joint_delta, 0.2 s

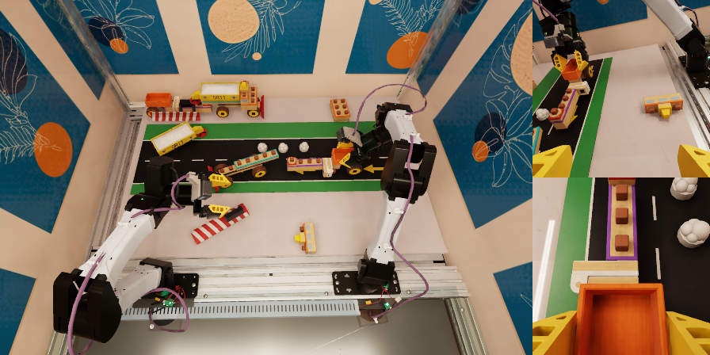R joints -11 128 107 -81 -44 -106, 410 -271 95, -1 70 -71, 100 1 0, 52. L joints -12 58 35 -14 70 46, 198 106 217, 8 -98 -21, -98 -4 -18, 64. Camera -166 -1 943, 50 -1 -87, -1 -100 0

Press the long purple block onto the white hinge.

R500497495501499499459 L500500500500500500501
